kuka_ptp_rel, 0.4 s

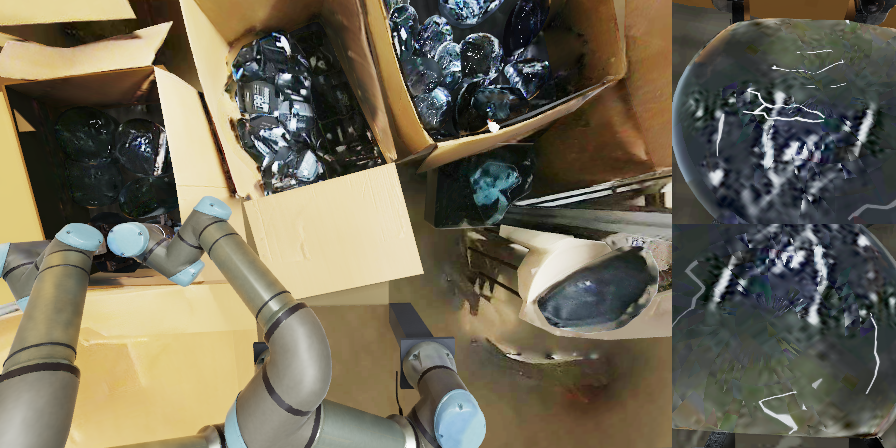R joints 141 -21 51 -127 -75 136, 387 573 213, -14 25 -96, 99 11 -11, 64. L joints 135 -40 88 -118 -104 305, 369 689 219, -7 -40 -91, -97 -19 15, 61. Camera 530 49 1089, -13 -1 -99, -3 -100 1

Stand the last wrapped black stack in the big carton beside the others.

R: PTP_REL {A1 0.00, A2 0.36, A3 -0.11, A4 -0.25, A5 0.00, A6 0.00}
R: GRIP(63.7)
L: PTP_REL {A1 0.00, A2 0.46, A3 -0.03, A4 -0.41, A5 0.00, A6 0.00}
L: GRIP(60.4)
